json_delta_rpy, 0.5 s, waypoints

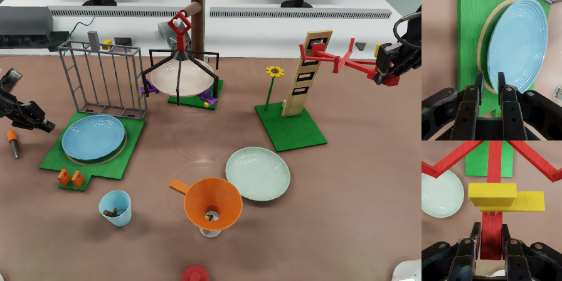R 337 -393 382, 16 6 -99, 24 -97 -2, 23. L 471 490 80, 0 -68 -74, -4 -74 68, 17. Camera -134 6 728, 65 -4 -76, -2 -100 3

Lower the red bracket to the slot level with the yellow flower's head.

{"right": {"position": {"x": 8.7, "y": -2.3, "z": 38.8}, "rotation": {"roll": -1.4, "pitch": 1.5, "yaw": -1.0}, "grip": 0.00}, "left": {"grip": 0.19}}
